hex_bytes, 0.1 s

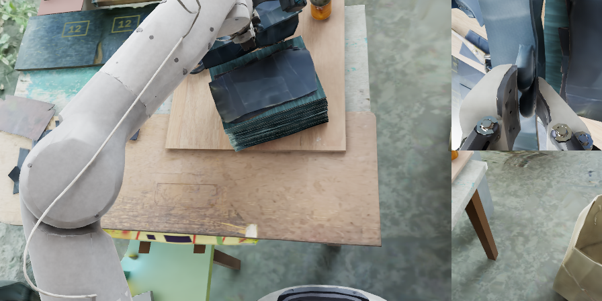R 362 576 278, -19 24 95, 98 -1 20, 126. L -120 652 499, 3 91 41, 23 40 -89, 10. Camera 867, -23 91 35, 97 25 0

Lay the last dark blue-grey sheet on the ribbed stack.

8008008008008008000008048487EB7DF803802FFF
